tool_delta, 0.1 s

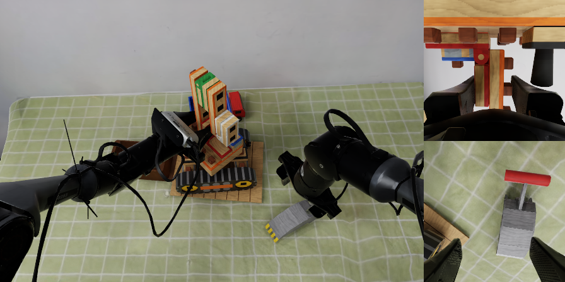R 150 607 251, -3 99 12, 57 11 -81, 66. L -42 532 389, 75 19 64, -65 0 76, 42. Camera 711, -4 84 54, 100 5 0

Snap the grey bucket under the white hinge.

R504516512491501505501 L500500500500500500489
